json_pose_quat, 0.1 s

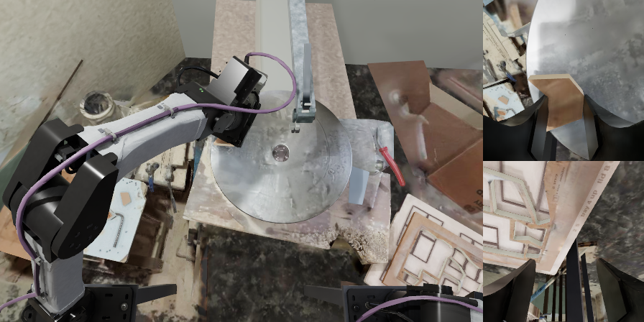R -39 -600 -251, 0 -3 -100, -97 23 -1, 70. L 369 22 23, 38 -22 -90, -49 -87 0, 38. Camera 55 1 738, 32 0 -95, 1 -100 0
{"right": {"position": [-0.039, -0.600, -0.251], "rotation": [0.009, 0.622, -0.783, 0.012], "gripper": 0.070}, "left": {"position": [0.369, 0.022, 0.023], "rotation": [0.058, 0.942, -0.249, 0.219], "gripper": 0.038}}

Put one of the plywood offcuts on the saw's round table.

{"right": {"position": [-0.038, -0.600, -0.251], "gripper": 0.071}, "left": {"position": [0.366, 0.021, 0.014], "rotation": [0.058, 0.941, -0.251, 0.218], "gripper": 0.024}}
